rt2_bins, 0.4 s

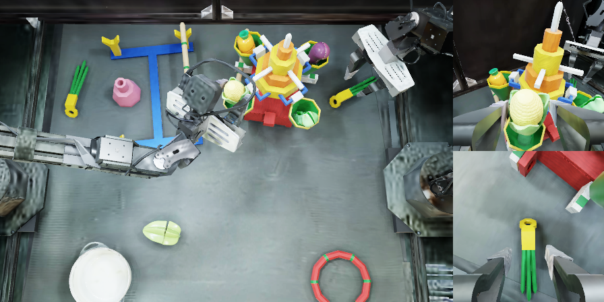R 223 -305 74, -12 23 -97, 88 47 1, 37. L 154 -39 195, 73 -59 -35, -59 -80 10, 44. Camera -151 -21 908, 26 0 -97, 0 -100 0

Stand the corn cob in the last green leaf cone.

0 128 128 128 128 128 128 104 128 128 127 128 128 128 255
